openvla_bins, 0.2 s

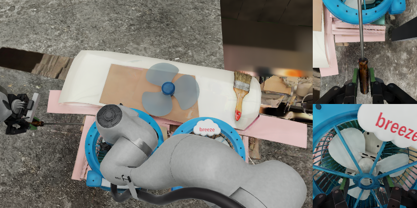R -116 155 1156, 2 37 93, 94 -32 11, 63. L -397 62 1038, 30 41 86, -12 91 -39, 19. Camera 1261, 0 -40 -92

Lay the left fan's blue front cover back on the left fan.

128 129 130 128 128 128 225 128 128 128 128 128 128 1
